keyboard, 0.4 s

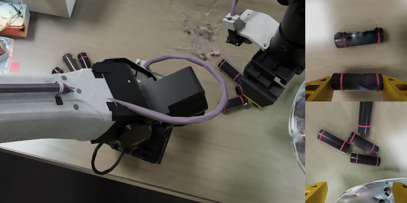R 222 619 316, 0 100 -4, 65 3 76, 73. L 1 669 230, 5 97 22, 94 2 -33, 51. Camera 703, 4 92 40, 100 -4 0

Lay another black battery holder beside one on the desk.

R> d2 f11 k2 e3 l2 L> d1 f5 w1 k1 q2 x7
